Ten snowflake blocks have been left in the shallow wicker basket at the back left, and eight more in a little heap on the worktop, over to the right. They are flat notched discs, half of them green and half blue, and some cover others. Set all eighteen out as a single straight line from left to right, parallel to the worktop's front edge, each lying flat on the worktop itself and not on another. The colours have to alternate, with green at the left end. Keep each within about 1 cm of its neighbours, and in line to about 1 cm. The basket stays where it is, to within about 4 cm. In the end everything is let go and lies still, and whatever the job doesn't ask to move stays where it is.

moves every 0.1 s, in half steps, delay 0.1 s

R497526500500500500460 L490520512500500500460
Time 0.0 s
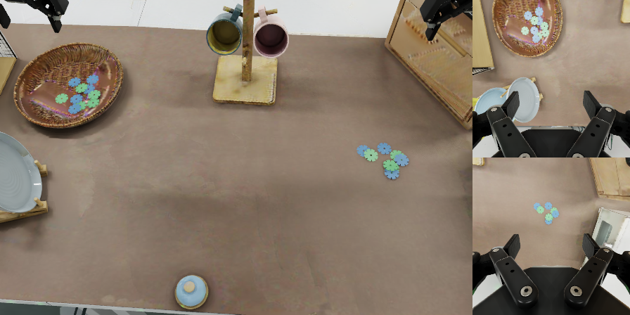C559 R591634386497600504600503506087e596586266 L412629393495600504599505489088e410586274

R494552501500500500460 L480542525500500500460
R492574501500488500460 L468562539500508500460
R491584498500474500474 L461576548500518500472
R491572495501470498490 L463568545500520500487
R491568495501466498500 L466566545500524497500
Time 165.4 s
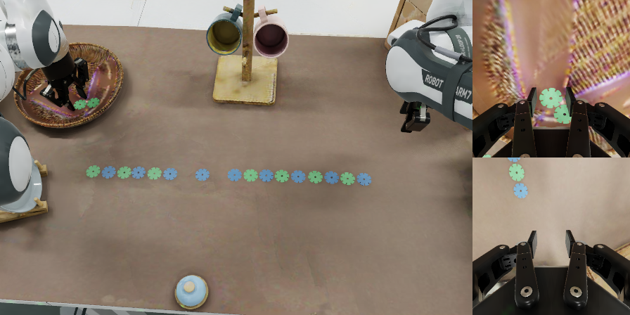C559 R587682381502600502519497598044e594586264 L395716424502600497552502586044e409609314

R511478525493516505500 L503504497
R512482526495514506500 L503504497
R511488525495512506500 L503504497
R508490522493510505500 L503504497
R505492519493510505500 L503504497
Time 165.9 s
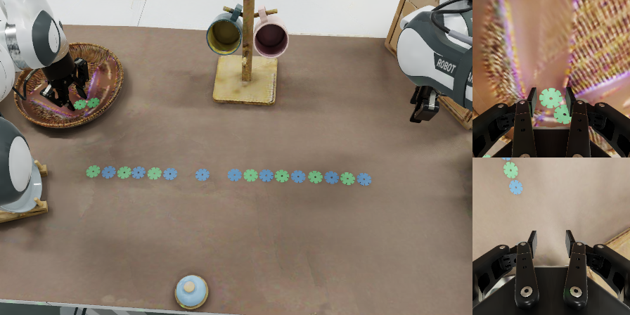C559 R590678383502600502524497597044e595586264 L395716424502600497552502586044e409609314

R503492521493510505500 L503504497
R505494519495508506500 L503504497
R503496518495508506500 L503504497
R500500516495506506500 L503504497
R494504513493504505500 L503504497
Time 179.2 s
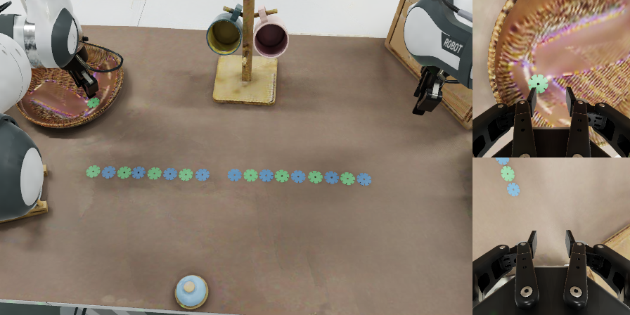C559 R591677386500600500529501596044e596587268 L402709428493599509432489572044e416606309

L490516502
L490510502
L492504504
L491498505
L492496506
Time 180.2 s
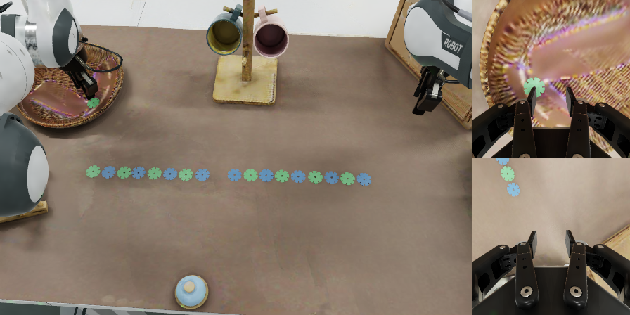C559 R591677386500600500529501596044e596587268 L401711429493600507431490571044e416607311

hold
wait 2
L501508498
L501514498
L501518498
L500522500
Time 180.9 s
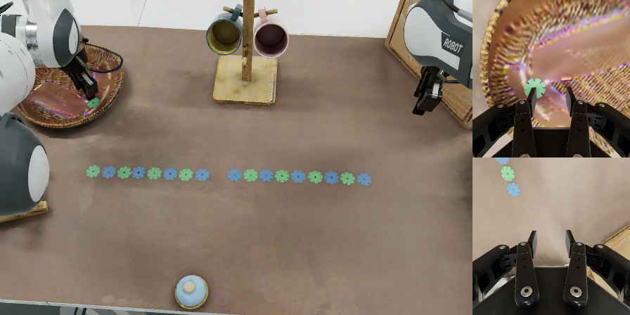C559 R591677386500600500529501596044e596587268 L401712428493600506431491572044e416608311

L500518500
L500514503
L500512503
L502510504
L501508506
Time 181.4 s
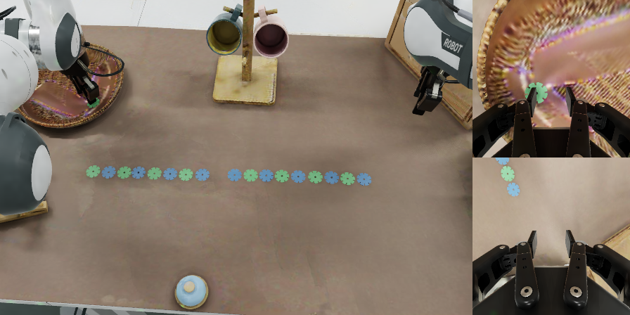C559 R591677386500600500529501596044e596587268 L401714428493600504431492572044e416609312

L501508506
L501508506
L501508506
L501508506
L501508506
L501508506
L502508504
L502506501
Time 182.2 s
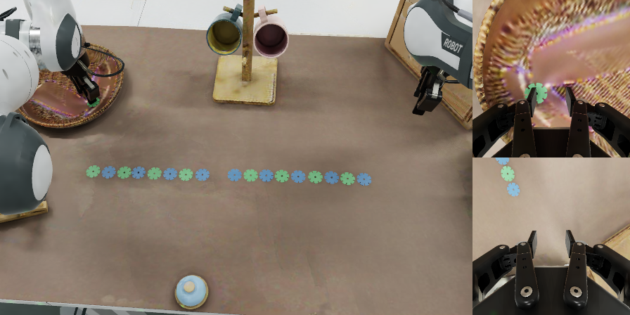C559 R591677386500600500529501596044e596587268 L401715429493600506431491572044e416609312

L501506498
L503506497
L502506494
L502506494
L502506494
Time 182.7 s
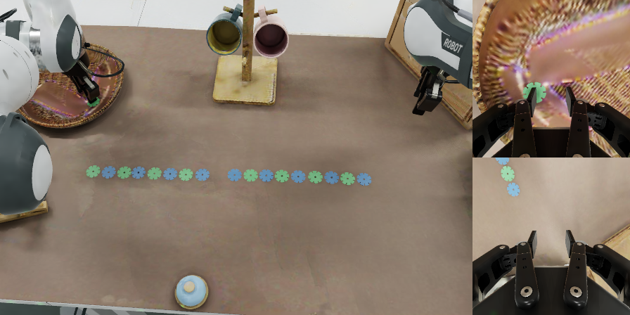C559 R591677386500600500529501596044e596587268 L401715429493599507431490572044e416609312

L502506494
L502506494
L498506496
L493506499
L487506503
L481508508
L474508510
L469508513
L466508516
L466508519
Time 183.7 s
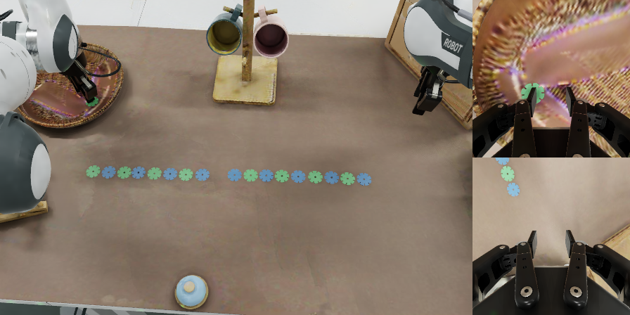C559 R591676386500600500529501596044e596587268 L398715430494600508431490572044e415609313

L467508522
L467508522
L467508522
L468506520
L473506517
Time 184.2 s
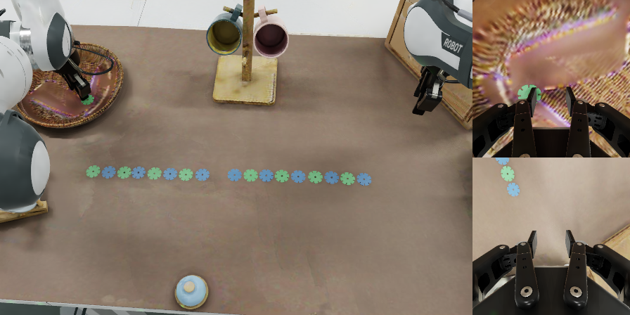C559 R591677386500600500529501596044e596587268 L394715433493599509431489572044e414611315

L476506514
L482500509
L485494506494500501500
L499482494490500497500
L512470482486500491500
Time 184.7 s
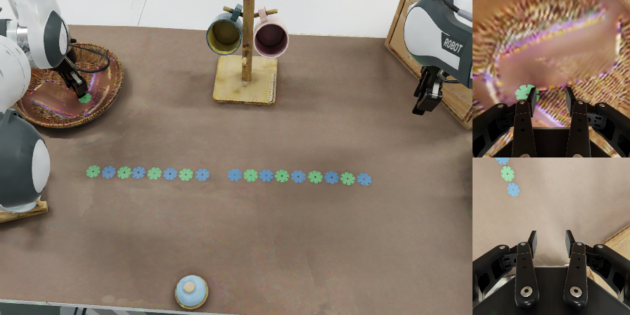C559 R591677386500600500529501596044e596587268 L392715434493599509431489572044e413612316

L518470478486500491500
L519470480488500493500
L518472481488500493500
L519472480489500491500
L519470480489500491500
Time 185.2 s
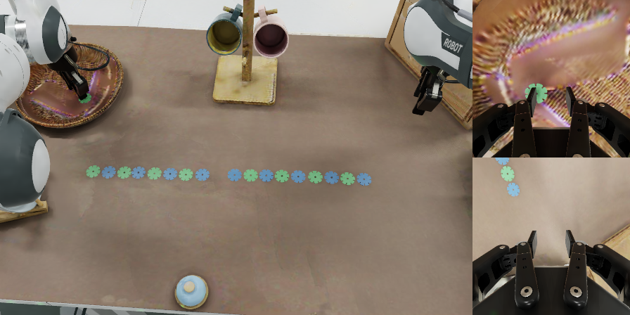C559 R591677386500600500529501596044e596587268 L395714432497600504431495572044e413612316

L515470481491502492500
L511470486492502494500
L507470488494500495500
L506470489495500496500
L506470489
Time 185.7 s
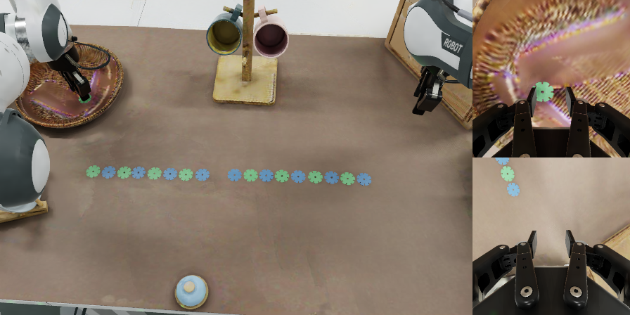C559 R591677386500600500529501596044e596587268 L396714431499600502431498572044e413612316

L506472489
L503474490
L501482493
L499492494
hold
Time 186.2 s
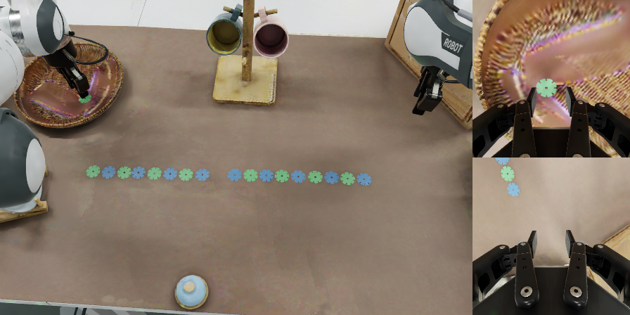C559 R591677386500600500529501596044e596587268 L397710429501600500431500572044e412611315

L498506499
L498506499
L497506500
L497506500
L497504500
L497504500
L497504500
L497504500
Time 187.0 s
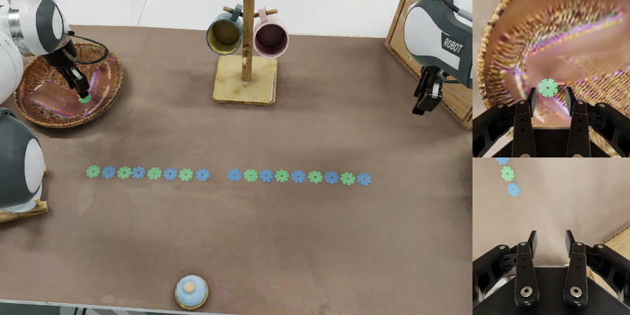C559 R591677386500600500529501596044e596587268 L397710429501600500431501572044e412611315

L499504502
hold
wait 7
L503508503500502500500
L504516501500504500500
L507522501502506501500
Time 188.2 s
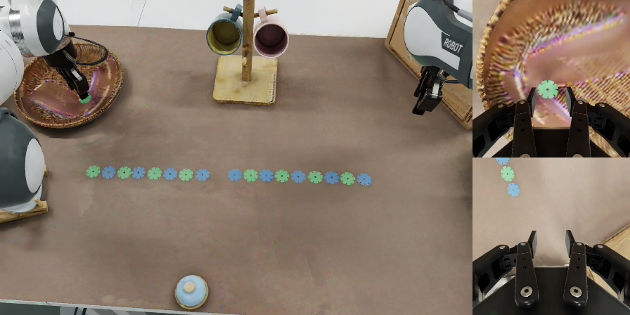C559 R591677386500600500529501596044e596587268 L397711429500600499431501572044e412611315

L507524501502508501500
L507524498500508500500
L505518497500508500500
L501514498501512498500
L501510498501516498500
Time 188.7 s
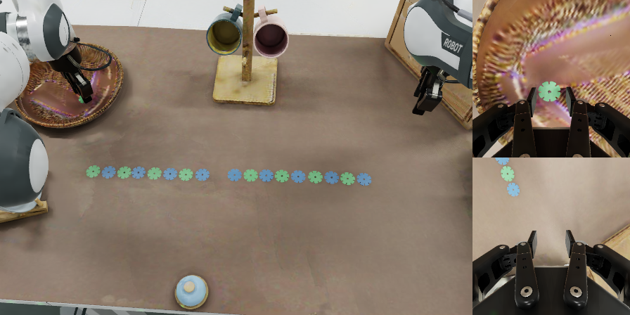C559 R591677386500600500529501596044e596587268 L398715429500600499434500575044e412612316

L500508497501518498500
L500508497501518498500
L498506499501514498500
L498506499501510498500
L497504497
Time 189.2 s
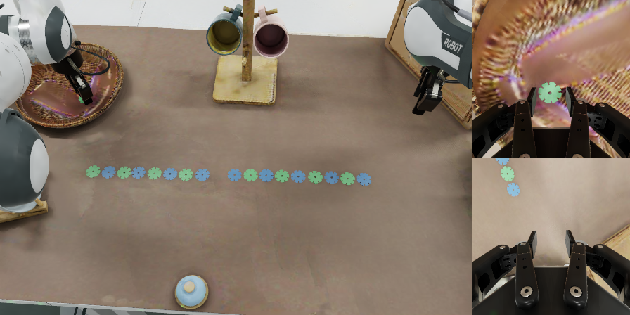C559 R591677386500600500529501596044e596587268 L399716429499600500441500580044e413612316

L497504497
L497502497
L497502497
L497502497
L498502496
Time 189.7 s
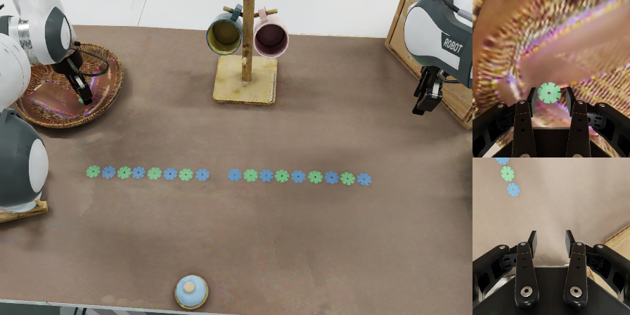C559 R591677386500600500529501596044e596587268 L398716429500600500442500581044e412612316

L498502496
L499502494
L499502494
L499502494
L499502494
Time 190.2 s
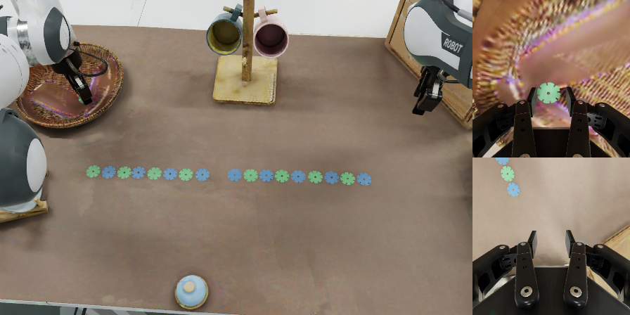C559 R591677386500600500529501596044e596587268 L398716429500600501442500581044e412612316

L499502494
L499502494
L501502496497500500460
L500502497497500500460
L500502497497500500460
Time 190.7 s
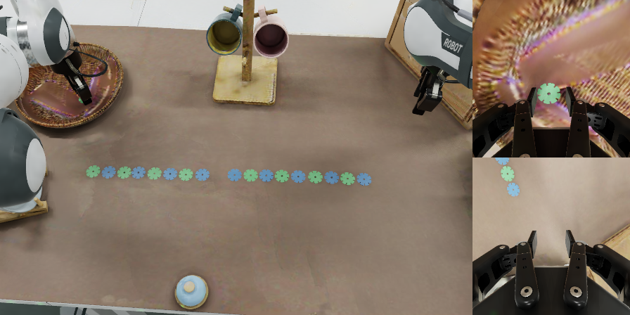C559 R591677386500600500529501596044e596587268 L398716429500600501442500581032e412612315

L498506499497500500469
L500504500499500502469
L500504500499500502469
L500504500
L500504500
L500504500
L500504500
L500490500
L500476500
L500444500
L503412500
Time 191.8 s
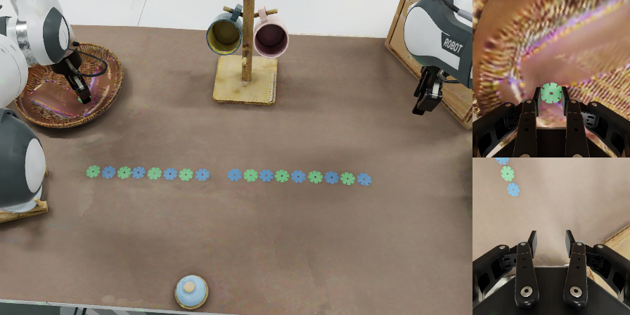C559 R591677386500600500529501596044e596587268 L398715428500600500442500582032e412611315

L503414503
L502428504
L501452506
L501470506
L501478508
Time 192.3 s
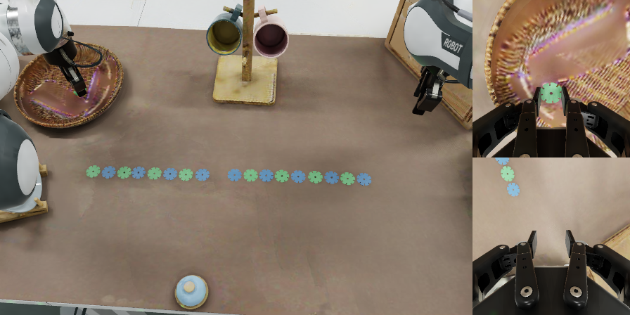C559 R591677386500600500529501596044e596587268 L398708428500600500443500582032e412609313

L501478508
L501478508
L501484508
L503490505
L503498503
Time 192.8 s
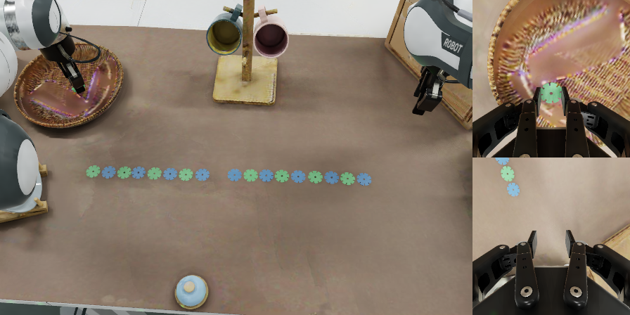C559 R591677386500600500529501596044e596587268 L398704429500600500443500582032e412609313

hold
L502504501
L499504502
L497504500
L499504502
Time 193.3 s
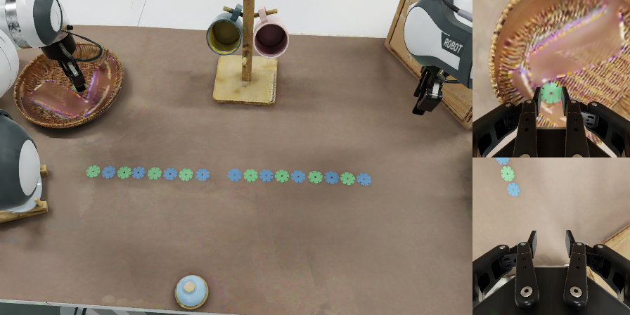C559 R591677386500600500529501596044e596587268 L399704429500600500442500581032e412609313

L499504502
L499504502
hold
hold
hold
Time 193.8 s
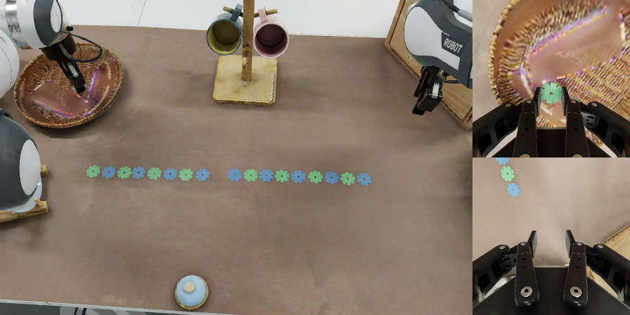C559 R591677386500600500529501596044e596587268 L399705429500600499442500581032e413608312

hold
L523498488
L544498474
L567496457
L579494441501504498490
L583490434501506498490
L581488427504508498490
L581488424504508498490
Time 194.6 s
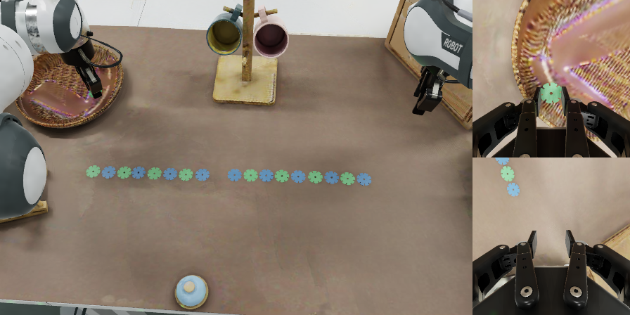C559 R591677386500600500529501596044e596587268 L412705423499600498444501583032e416605308

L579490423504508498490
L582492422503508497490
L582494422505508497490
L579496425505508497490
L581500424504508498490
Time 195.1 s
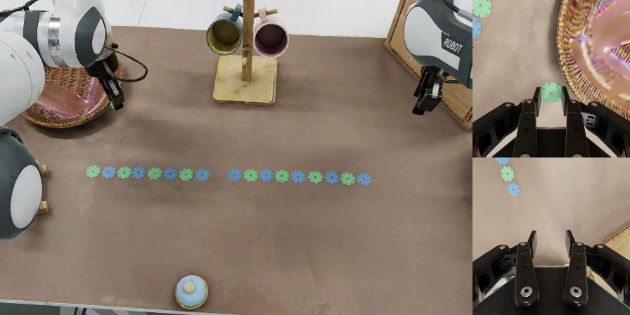C559 R591677386500600500529501596044e596587268 L429705411499600498449501586032e420599300

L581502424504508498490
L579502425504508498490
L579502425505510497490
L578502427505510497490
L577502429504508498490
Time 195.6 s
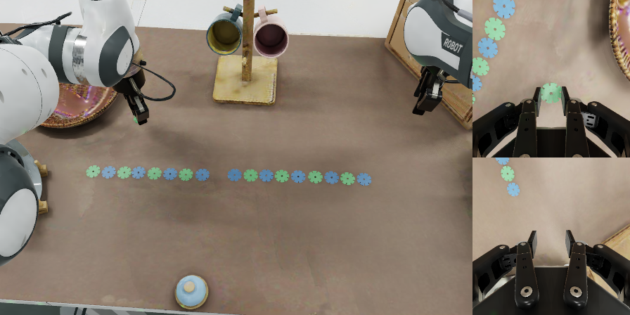C559 R591677386500600500529501596044e596587268 L443707402499600498453501588032e422596294

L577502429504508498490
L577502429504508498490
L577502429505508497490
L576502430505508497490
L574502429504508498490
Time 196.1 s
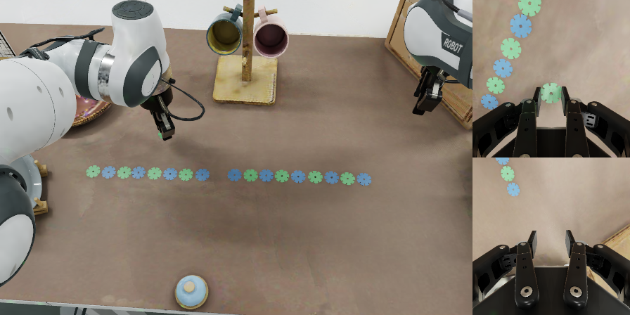C559 R591677386500600500529501596044e596587268 L460709391499600498458502591032e425593289

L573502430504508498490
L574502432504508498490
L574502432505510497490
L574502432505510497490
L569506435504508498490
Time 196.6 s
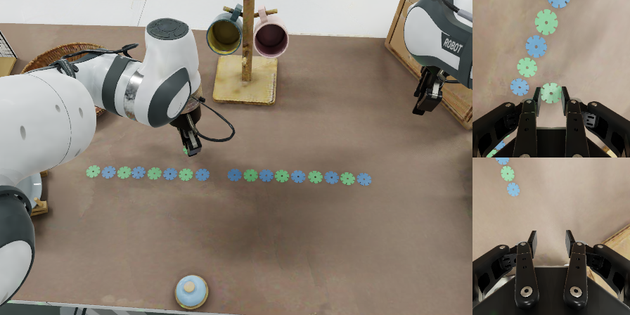C559 R591677386500600500529501596044e596587268 L476710380499600498463502593032e427592286

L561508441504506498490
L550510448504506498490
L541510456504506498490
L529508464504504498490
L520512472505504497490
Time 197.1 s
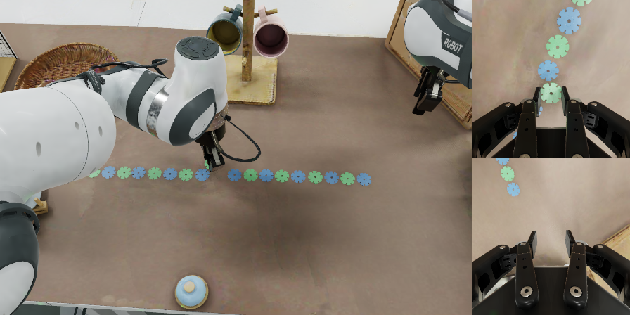C559 R591677386500600500529501596044e596587268 L485712373499600498466502594032e429592284

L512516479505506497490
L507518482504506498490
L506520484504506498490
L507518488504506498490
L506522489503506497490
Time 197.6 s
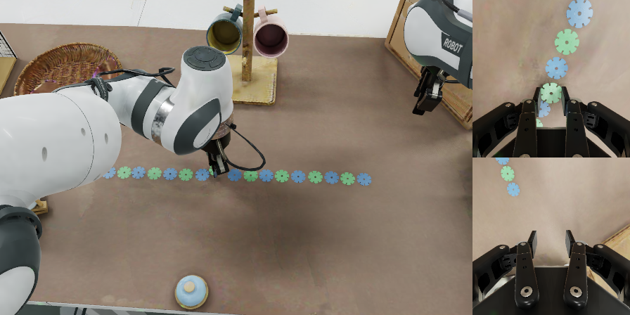C559 R591677386500600500529501596044e596587268 L486715371499600499468501595032e430592284

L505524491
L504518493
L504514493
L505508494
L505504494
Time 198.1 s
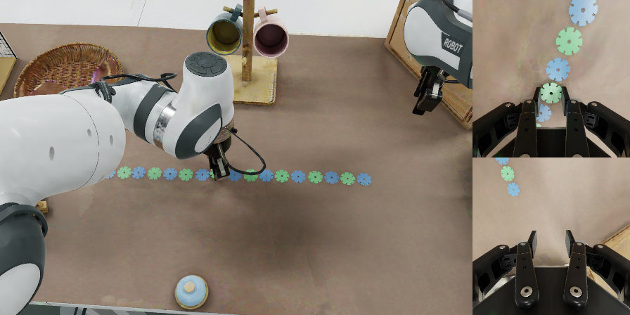C559 R591677386500600500529501596044e596587268 L486717371499600499469501595032e431593285

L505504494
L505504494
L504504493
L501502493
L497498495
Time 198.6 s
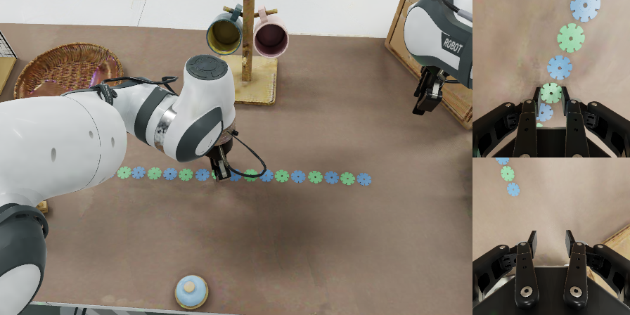C559 R591677386500600500529501596044e596587268 L487718371500600500470500595032e431593285

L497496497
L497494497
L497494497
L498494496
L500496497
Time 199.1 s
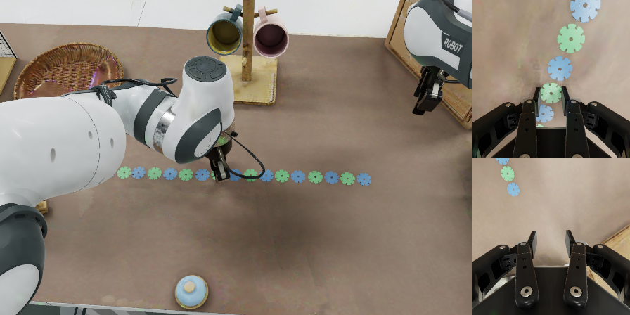C559 R591677386500600500529501596044e596587268 L487718371500600500471500596032e430593284

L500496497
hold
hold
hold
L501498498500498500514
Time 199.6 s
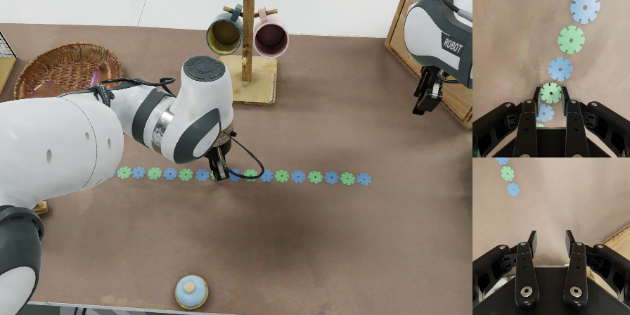C559 R591677386500600500529501596044e596587268 L487717370500600500471500596032e430592284

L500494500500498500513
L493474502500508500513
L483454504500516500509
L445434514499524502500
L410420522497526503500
